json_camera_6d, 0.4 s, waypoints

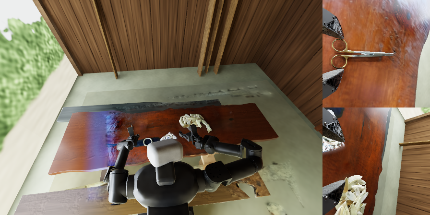R 208 203 1233, -30 -25 92, 93 -29 22, 79. L -296 307 1429, -18 0 98, 96 -24 17, 63. Camera 1306, -2 -63 -78
{"right": {"position": [0.208, 0.203, 1.233], "rotation": [-0.211, -0.923, -0.323, 0.931, -0.290, 0.222], "gripper": 0.079}, "left": {"position": [-0.296, 0.307, 1.429], "rotation": [-0.235, -0.971, -0.042, 0.955, -0.239, 0.175], "gripper": 0.063}}

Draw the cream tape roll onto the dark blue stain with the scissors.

{"right": {"position": [0.208, 0.203, 1.233], "rotation": [-0.212, -0.922, -0.324, 0.930, -0.292, 0.222], "gripper": 0.080}, "left": {"position": [-0.294, 0.308, 1.430], "rotation": [-0.230, -0.972, -0.041, 0.957, -0.233, 0.169], "gripper": 0.082}}
